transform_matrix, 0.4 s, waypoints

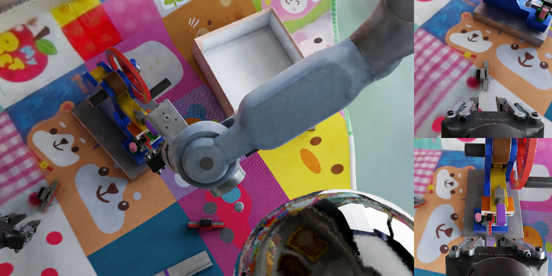R 437 23 105, 46 15 -87, 32 -95 1, 17. L 422 293 49, 34 -37 -86, -69 -72 3, 31. Camera 33 93 1113, 35 -15 -92, -40 -92 0
right matrix: 0.825 0.322 0.464 0.437 0.284 -0.947 0.151 0.023 0.488 0.007 -0.873 0.105; gripper: 0.017
left matrix: 0.631 -0.695 0.344 0.422 -0.587 -0.718 -0.373 0.293 0.507 0.033 -0.862 0.049; gripper: 0.031

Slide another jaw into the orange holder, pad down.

right matrix: 0.825 0.322 0.464 0.437 0.284 -0.947 0.152 0.023 0.488 0.007 -0.873 0.105; gripper: 0.016
left matrix: 0.612 -0.708 0.353 0.449 -0.612 -0.706 -0.356 0.269 0.501 0.002 -0.865 0.010
